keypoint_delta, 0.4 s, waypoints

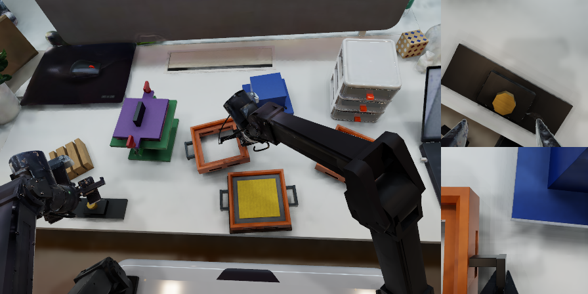R 12 697 425, -7 88 48, 98 -3 20, 6. L -417 651 226, -14 95 29, 89 -1 45, 47. Camera 742, -9 87 48, 99 11 0

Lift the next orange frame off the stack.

R498517503499495507487497504 L500500500504500502496500498
